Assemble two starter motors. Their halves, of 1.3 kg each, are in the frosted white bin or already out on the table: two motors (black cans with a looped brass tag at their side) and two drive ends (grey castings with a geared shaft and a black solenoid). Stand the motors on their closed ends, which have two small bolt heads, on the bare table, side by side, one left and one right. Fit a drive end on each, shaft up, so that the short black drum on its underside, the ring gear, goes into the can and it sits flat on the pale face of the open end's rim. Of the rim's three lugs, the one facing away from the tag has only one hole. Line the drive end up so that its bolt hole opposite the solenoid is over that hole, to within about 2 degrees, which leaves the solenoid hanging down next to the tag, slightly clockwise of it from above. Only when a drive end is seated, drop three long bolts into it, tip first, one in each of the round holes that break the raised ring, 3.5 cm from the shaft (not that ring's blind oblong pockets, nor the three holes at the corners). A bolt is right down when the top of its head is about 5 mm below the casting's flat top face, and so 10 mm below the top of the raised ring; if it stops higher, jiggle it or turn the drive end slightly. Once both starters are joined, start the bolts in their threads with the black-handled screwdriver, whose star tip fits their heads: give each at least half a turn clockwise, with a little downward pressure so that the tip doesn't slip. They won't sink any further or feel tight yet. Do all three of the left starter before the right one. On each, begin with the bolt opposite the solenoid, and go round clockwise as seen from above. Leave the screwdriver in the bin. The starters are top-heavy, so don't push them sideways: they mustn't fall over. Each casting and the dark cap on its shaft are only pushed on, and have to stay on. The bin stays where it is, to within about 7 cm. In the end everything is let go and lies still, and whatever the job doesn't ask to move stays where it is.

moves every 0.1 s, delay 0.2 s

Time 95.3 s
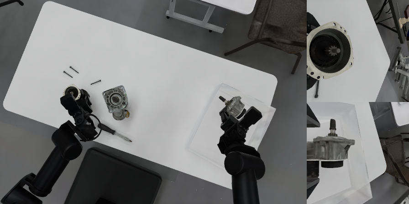C584 R585764262533583545578503437088e557680161 L411773286460562568587501550063e382732179

L499498501
hold
hold
hold
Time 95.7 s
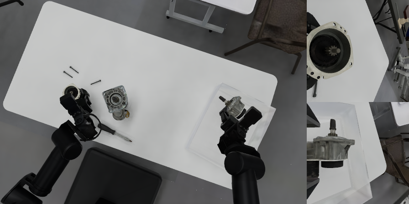C584 R585764262533583545578503437088e557680161 L411772286460561568587501550063e382732179

hold
L500503500
L500506500
L501506500e487499510
L501507500e483499513
L501507501
L502506499
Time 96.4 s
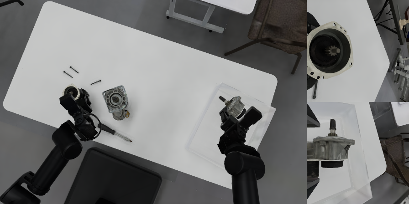C584 R585764262533583545578503437088e557680161 L410773286460561568586500551063e380731181

L503507499
L502508500e490498510
L502507499e487498512
L501504500
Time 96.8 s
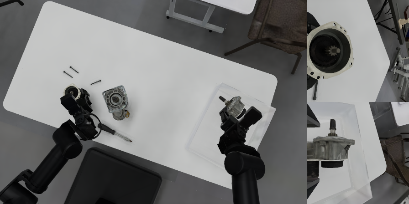C584 R585764262533583545578503437088e557680161 L410776287460561568586500551063e378731183

L501504500
L501505499
L501505499
L502505499e494498507
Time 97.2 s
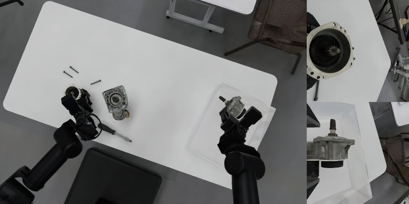C584 R585764262533583545578503437088e557680161 L410777287460561568586500550063e375731186

L502505499e493498508
L501505501
L500505499
L500505498
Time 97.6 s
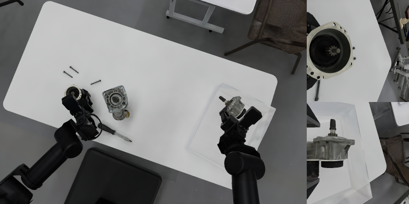C584 R585764262533583545578503437088e557680161 L411778287460561569586500550063e373730187

L501505498
L501505498
L500505498
L500505497
L501504497
L500504498
L500504498
L500504498
L500504498499501500526
L500504498499501500526
L500503497499500500523
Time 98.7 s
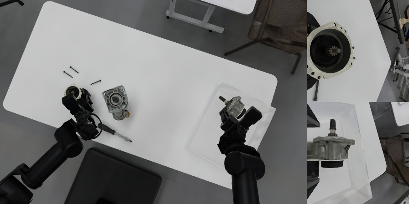C584 R585764262533583545578503437088e557680161 L411778287460560569587500550064e373730188

L500502497499500500507
L500502498
hold
hold
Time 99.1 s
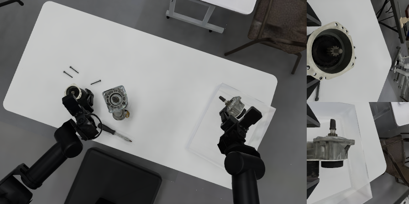C584 R585764262533583545578503437088e557680161 L411778287461561569587500550088e373730188

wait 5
R504512506 L505493492
R507524511 L509486484
R507527512500500499500 L514476477501502500500
R508525511 L516469472503504500500
R507518508 L515463472506510500500
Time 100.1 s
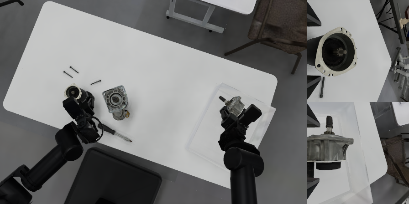C584 R587770265533583545578503437088e554682166 L413775282460561569587500550088e372730185

R505513505 L512461472509514500500
R502506503 L507461475510515500500
R500502501 L507463478509516500500e471490474
R500501500499500500460 L504464481510516500500e473489474
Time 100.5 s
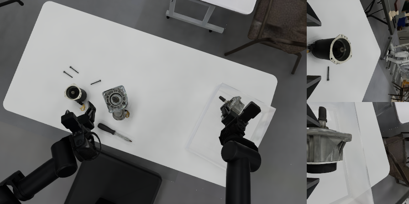C584 R589776268534583545578503437088e549686173 L418759272471553579593496537088e363728179

R500501500499500500460 L501467481509515499500
R500500501500500500460 L500467483510515500500
R500500500500500499460 L502466484510515500500
R500500500500500499460 L503468483509516500495e466478494
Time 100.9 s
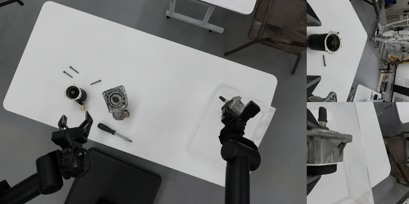C584 R589777268533583545578503437075e549686174 L421744264491541591599491514088e350723172

R500500500500500500460 L503467484510516500495e467476496
L503468484510514500490
L506467484510515501492
L512468483510516501489
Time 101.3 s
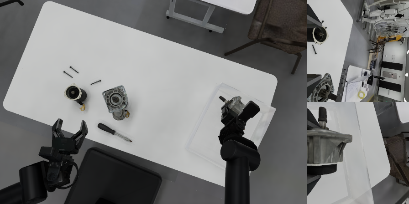C584 R589777268534583545578502437075e549686173 L423730258512527595599490490083e336714171

L516469483510516500492
L527476485510515500489
L536482487510515500492
L543490492509515499490
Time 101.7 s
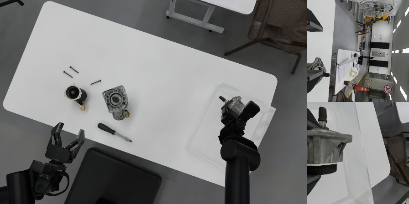C584 R589777268534583545578502437075e549686174 L428717251533513593594494467071e328706176

L545496497508513499494
L537498505506508500500
L530497510504505500500
L517496508503502499500
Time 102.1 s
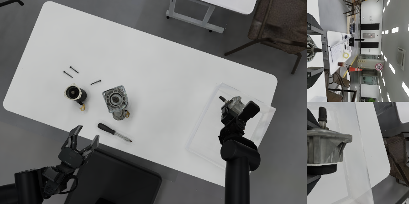C584 R589777268534583545578502437075e549686174 L445714248551503586586499449061e333711179

L505497504e506505499
hold
hold
hold
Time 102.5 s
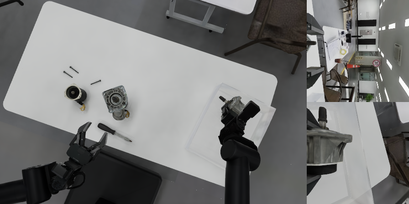C584 R589777268534583545578502437075e549686173 L451714250553500585585499447061e338716181

hold
R500487500
R500475500
R495457504504500502490
R490442509507500503490
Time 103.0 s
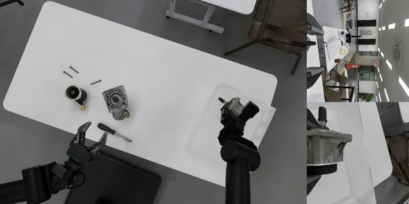C584 R588776266533584542578501437075e550685171 L451713250553500585585500447061e338716181

R474442510510499506490
R463448509512499509490
R454457508513498512490
R453462506513498514490
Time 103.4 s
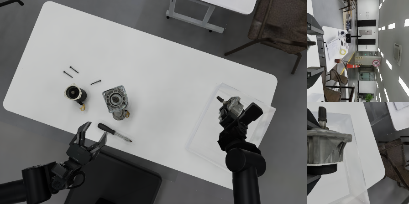C584 R580759266527583548577511438075e557679161 L451713250553500585585500447061e338716181

R455465505514497515490e505502474
R458467506514497515490e504503476
R462469506514497516490
R464470505513496515490
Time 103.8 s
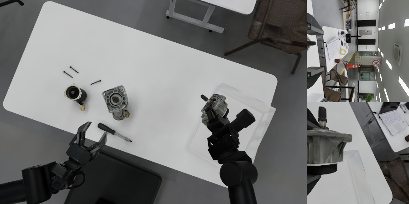C584 R562749266510580560576533443075e560678152 L451713250553500585585500447061e338716181

R467471505513495515490
R468471506513495516490
R469471505512495516490
R470471505512495516490
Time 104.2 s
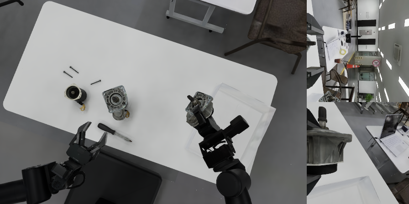C584 R543740266486568572567560457075e561678144 L451713250553500585585500447061e338716181

R469471506512494516490
R468471505512494516490
R466470505511494517490
R465470504510493517490
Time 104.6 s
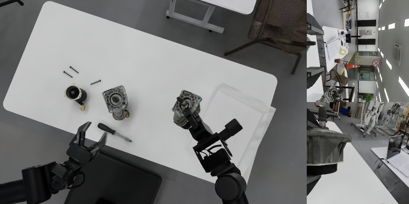C584 R530733266466552578554579471075e561679142 L451713250553500585585500447061e338716181

R462468505510492517490
R460467505510493518490e494515505
R456464505509493518490e493517507
R453463503509492519490
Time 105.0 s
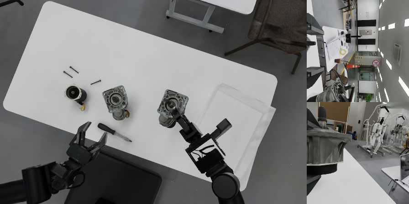C584 R515725266448533579536592485075e560681143 L451713250553500585585500447061e338716181

R448461503508492518490
R446461503507493517490
R444463505506493515490
R443466506505494514490
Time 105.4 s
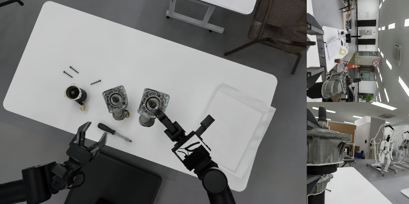C584 R496716266434514574515599495075e557688146 L451713250553500585585500447061e338716181

R448473508504497509490
R451479508503498504490e481523517
R460484508503499502490e482520515
R468483508503500504490
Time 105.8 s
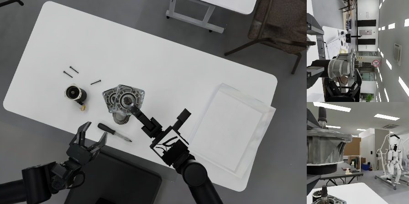C584 R475709269429504571503600498075e552695153 L451713250553500585585500447061e338716181

R483485505503500503490
R492487501503499502490
R498487501503499502490
R498487501503500502490
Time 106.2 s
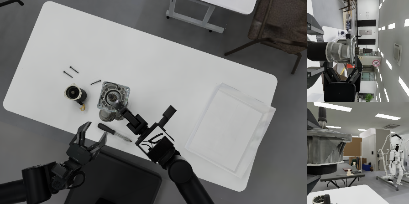C584 R465708271429503570502600498075e547700157 L451713250553500585585500447061e338716181

R498486501503500502490
R498486501503499502490
R499489501
R500493502
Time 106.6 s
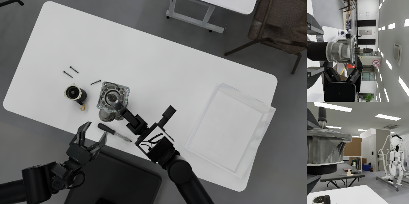C584 R465707271429502570502600499075e547700157 L451713250553500585585500447061e338716181

R500497501
R500498500
hold
hold
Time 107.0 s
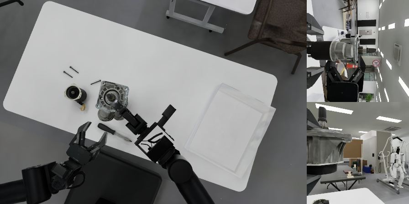C584 R465705271428500570501600500075e547700158 L451713250553500585585500447061e338716181

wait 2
L505501510500501501500
L510502520
L514499528501501501495
L517498529501502501495
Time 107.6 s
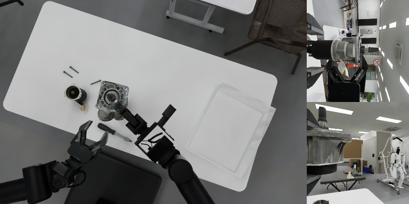C584 R465705271428500570500600500075e547700158 L452714252554501584584500446061e339717182

L515496526
L512496521
L509498515
L507498512
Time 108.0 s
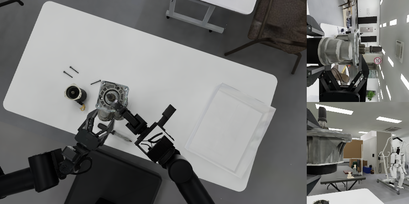C584 R465705271428500570500600501075e547700158 L458715262556501583583501444057e346720188

L504499507500500500494
L501498503500500500494
L500498501500500500495
L500495500
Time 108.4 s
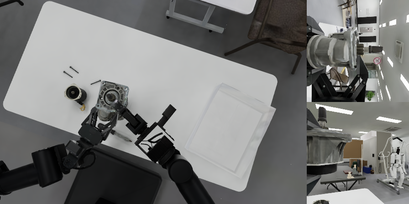C584 R465705271428500570500600501075e547700158 L461714266556501583583501444054e349722190

L500496500
L500497501
L500498501500500500460
L500498501500500500460
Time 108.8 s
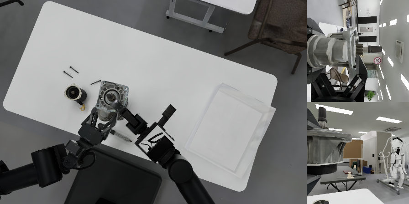C584 R465705271428500570500600501075e547700158 L461714266556501583583501444050e349722190

L500498501500500500460
L500498501500500500460
L499498501501499499460
L499498500
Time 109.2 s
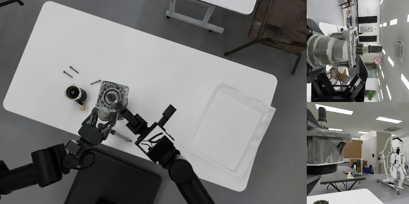C584 R465705271428500570500600501075e547700158 L461714266556501583583501444048e349722190

hold
hold
hold
R500502500499500500518
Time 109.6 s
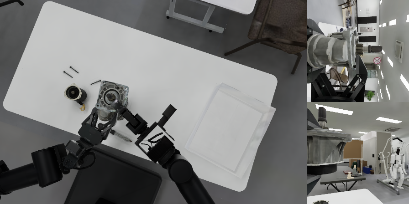C584 R465704271428500570500600501075e547700158 L461713266556501583583501444048e349722190

R500502500499501500518
R500504500500501500516
R500508500 L500497501
R503509498 L500497501
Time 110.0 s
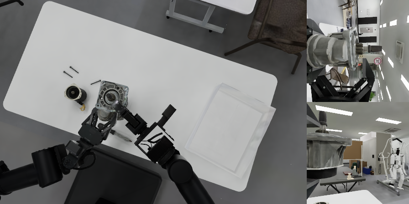C584 R465703271429498570499600501090e547700157 L461714266556501583583501444048e349722190

R506509495 L501496501
R511509491 L501496501
R513511488497500498500 L501496500
R517512484497500498500 L490495502
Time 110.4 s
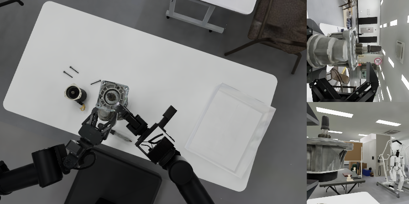C584 R466702270429497570498600503092e548700156 L461715266555502583583501445048e349722190

R519511482 L479496504
R519512480497500497500 L463500506
R516511478497498496500 L454505506
R508511476495492491491 L451518508500498501490
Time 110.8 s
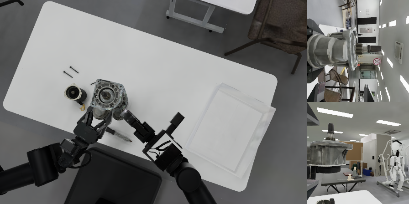C584 R472703264428498570499600502092e552696150 L455713267556500583583501444048e344719189

R502512475493488485491 L453530507499495502490
R498509475495484480484 L466545504498488502490e502504472
R495509475495481478489 L478550503499482501490e524522467
R496508478497481477484 L489550500498481499490
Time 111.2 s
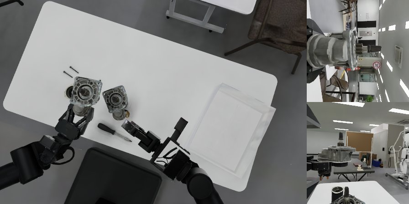C584 R473704253419512558513599498083e557689147 L437721271550500586586501450048e334712184

R495506480499481477489 L495548498498481499490
R494507481501481476484 L499545499499483499490
R494508483502481477489e494491532 L500544500500485499490
R494511484504480477484e492492533 L500538500500491499490
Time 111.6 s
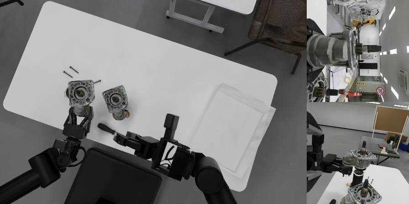C584 R469705242414541532544590504065e558682155 L431740271524501597597501476048e346721174

R493512485506480478489 L502531499500497500490
R495517487508481478484 L502515500
R497521489508480478489 L503505500
R498524492510480479488 L503498500
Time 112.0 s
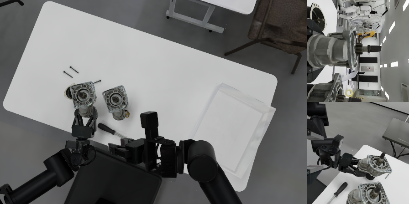C584 R466708234425565512565571528046e555678168 L430754272513501599599500487048e357726171

R499525496512481480493 L502499499
R499526497513481482500 L502500498
R500528499514480482500 L502500498
R500528500515480484500e488501514
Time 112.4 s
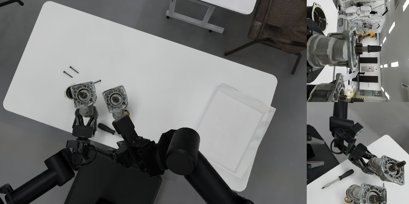C584 R464715231442581505570547554033e550675179 L430755272512500599599500488048e358727172

R499529502516480486500e491504508
R502529502515482488500
R500529501513485491500
R501542502508491495500e505504493 Le497499506
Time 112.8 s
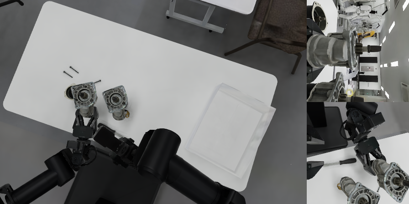C584 R464727232461592512554512583032e545676185 L431755271513500599599500487048e358727172

R502557503503496497500e506502492 Le496499506
R508567504500499496500
R506568504
R504563503
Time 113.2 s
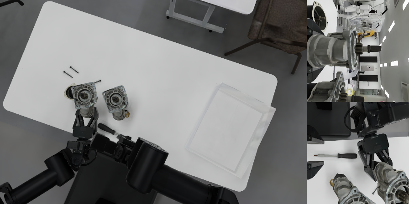C584 R463743235465592518543499590032e545680183 L431755271513500599599501487048e357726173

R502556502
R500544502
R499537501
R501522500
